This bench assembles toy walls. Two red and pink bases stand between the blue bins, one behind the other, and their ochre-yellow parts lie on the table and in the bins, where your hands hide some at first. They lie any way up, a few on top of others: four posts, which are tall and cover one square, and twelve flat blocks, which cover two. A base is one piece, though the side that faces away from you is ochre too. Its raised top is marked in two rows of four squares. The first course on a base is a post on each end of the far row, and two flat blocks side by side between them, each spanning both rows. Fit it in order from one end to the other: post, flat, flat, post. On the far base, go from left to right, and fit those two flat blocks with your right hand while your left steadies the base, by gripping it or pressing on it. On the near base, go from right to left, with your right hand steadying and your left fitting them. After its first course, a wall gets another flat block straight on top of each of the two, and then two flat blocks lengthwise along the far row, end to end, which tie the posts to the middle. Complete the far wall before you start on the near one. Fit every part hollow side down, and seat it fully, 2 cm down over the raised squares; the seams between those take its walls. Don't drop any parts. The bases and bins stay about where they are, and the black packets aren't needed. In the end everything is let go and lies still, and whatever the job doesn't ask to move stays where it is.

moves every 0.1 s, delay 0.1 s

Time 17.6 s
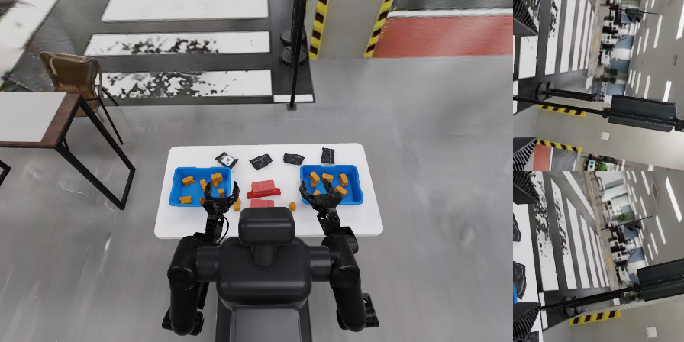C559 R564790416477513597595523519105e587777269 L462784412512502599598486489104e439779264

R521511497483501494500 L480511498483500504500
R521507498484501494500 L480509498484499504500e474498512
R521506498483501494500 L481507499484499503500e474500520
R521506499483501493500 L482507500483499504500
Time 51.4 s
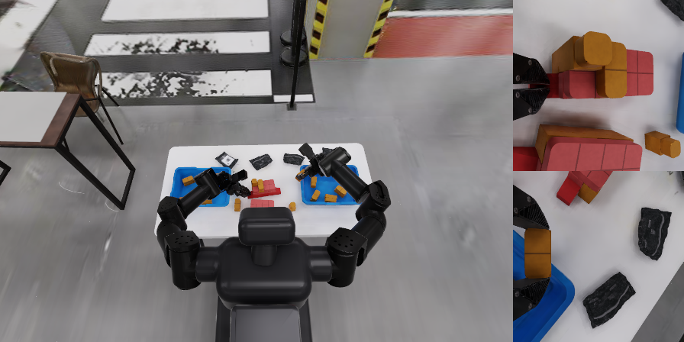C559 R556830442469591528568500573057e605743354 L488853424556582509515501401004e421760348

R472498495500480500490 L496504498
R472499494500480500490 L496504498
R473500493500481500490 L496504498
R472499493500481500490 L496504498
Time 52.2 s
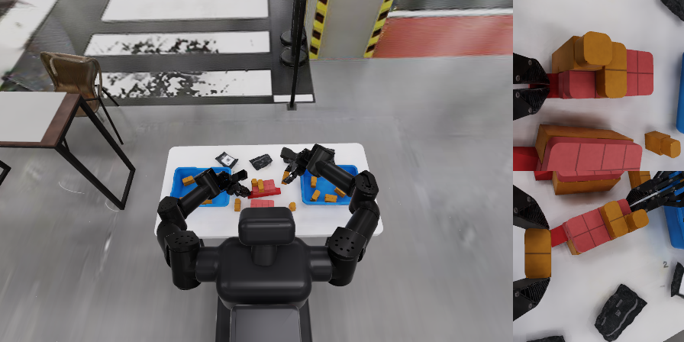C559 R534829437458590509522500598057e596739361 L488853424556582509515501401004e421760348

R467499493500482499490 L496504498
R469500493500484500490e478505507 L496504498
R477500494500488500490e483505504 L496504498
R480501495500492501490 L496504498
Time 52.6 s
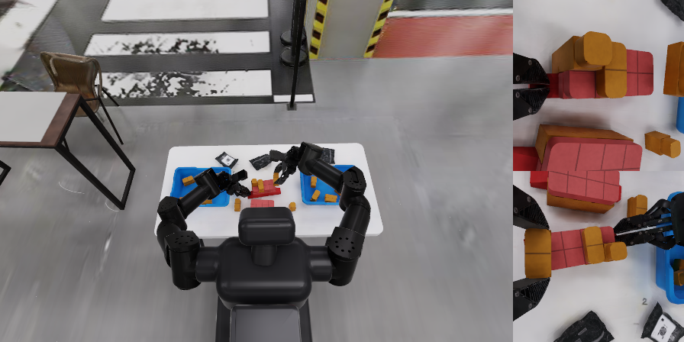C559 R521828434458591498495500600057e587740365 L488853424556582509515501401004e421760348

R482501496500493501490 L496504498
R484502496500494500490 L496504498
R488502497500496500490 L496504498
R490501497500496500490 L496504498
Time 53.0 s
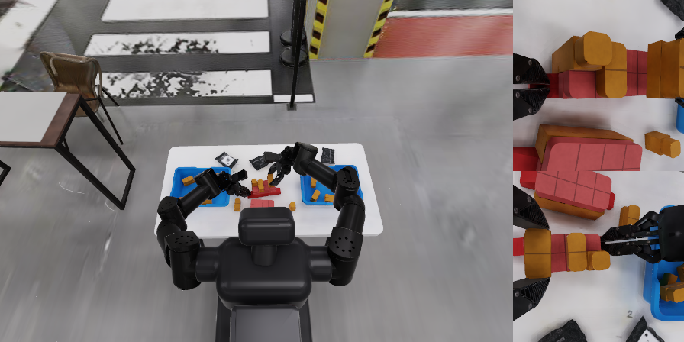C559 R516829432458591495488500599057e583741366 L488853424556582509515501401004e421760348

R492501498500497500490 L496504498
R494503498 L496504498
R496506498 L496504498
R497508498500498500490 L496504498
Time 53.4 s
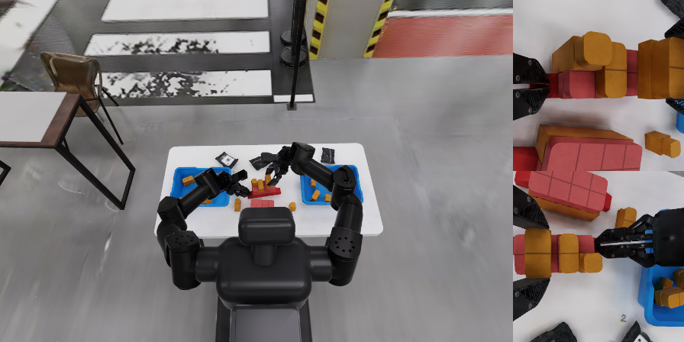C559 R513829432458591494485500599057e580741367 L488853424556582509515501401004e421760348

R496507497 L496504498
R498504498 L496504498
R499502498 L496504498
R499501498 L496504498
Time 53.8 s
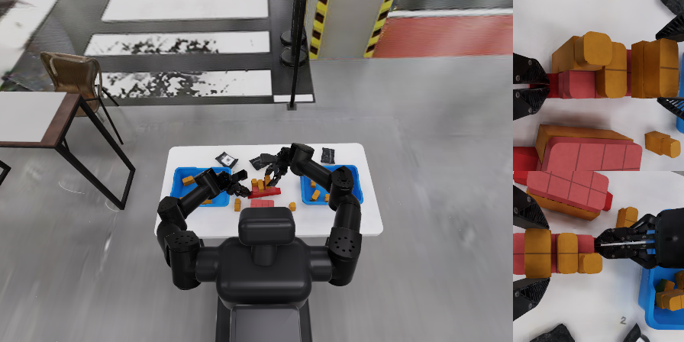C559 R512831432458591494484500599057e579742367 L488853424556582509515501401004e421760348

R499501498 L496504498
R499501498 L496504498
R499501498 L496504498
L496504498
L496504498
L496504498
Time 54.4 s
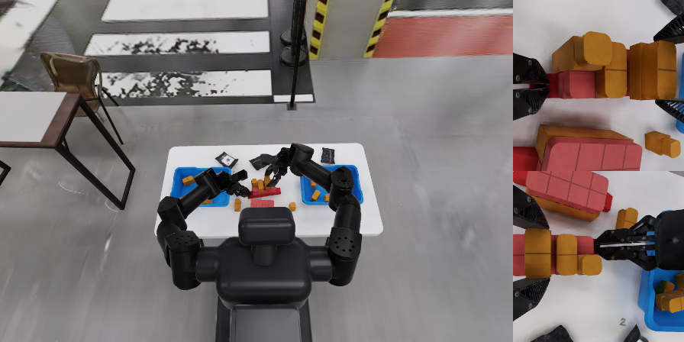C559 R512832432458591493484500599057e579742367 L488853424556582509515501401004e421760348

L496504498
R499502500 L496504498
R498504500 L496504498
R497505499 L496504498
R497505499500499500490 L496504498
R498505500 L496504498
R500505500 L496504498
